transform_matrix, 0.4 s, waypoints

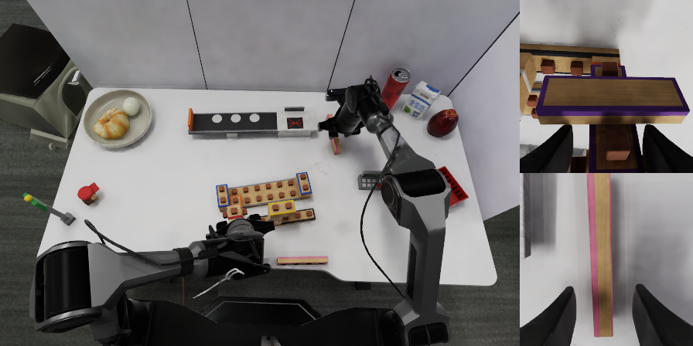R 504 -199 57, 17 3 -99, 16 -99 0, 36. L 202 66 126, 46 16 -87, -28 96 3, 46. Camera 2 0 859, 42 3 -91, 4 -100 -1
right matrix: 0.972 0.162 0.168 0.504 0.159 -0.987 0.030 -0.199 0.171 -0.003 -0.985 0.057; gripper: 0.036
left matrix: -0.844 -0.278 0.459 0.202 -0.230 0.960 0.160 0.066 -0.485 0.030 -0.874 0.126; gripper: 0.046

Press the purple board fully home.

right matrix: 0.971 0.162 0.175 0.506 0.159 -0.987 0.033 -0.197 0.178 -0.004 -0.984 0.042; gripper: 0.035
left matrix: -0.842 -0.285 0.457 0.198 -0.241 0.958 0.154 0.064 -0.482 0.019 -0.876 0.136
